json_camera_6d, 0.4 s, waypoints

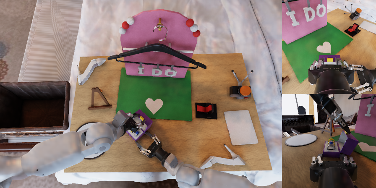R -5 214 992, -67 -44 60, 69 -67 28, 62. L 2 114 943, 50 -12 86, 70 64 -32, 42. Camera 1077, -2 -41 -91
{"right": {"position": [-0.005, 0.214, 0.992], "rotation": [-0.277, -0.601, -0.750, 0.687, -0.669, 0.283], "gripper": 0.062}, "left": {"position": [0.002, 0.114, 0.943], "rotation": [0.510, -0.761, -0.402, 0.700, 0.638, -0.321], "gripper": 0.042}}

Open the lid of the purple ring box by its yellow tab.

{"right": {"position": [-0.001, 0.215, 0.989], "rotation": [-0.276, -0.601, -0.750, 0.687, -0.669, 0.284], "gripper": 0.078}, "left": {"position": [-0.020, 0.120, 0.903], "rotation": [0.511, -0.758, -0.406, 0.698, 0.641, -0.319], "gripper": 0.042}}
